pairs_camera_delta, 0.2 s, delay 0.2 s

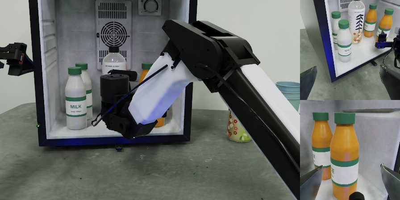R -1 -5 856, 43 -21 88, 90 11 -41, 78. L -278 -69 658, 37 16 92, 92 9 -38, 87. Camera 346, 0 -97 -25

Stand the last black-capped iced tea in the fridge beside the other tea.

R: position x=+50 y=-1 z=-28 rotation rx=-4.1 ry=-5.5 rz=-1.4 grip=-1 | L: position x=+0 y=+0 z=+0 rotation rx=+0.1 ry=+0.0 rz=-0.1 grip=+1
